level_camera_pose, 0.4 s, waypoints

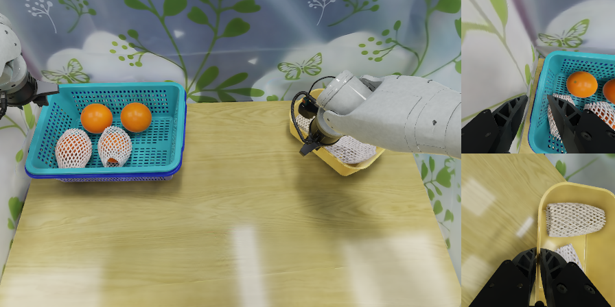R 214 705 441, -1 96 28, 73 -19 66, 5. L -452 590 468, -28 91 29, 95 22 23, 34. Camera 772, 0 86 50, 100 0 0
R553676360499596528573481566005 L387648367472591529595522523034

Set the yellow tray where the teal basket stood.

R554678360499596529573481566034 L387648367472591529595522523033
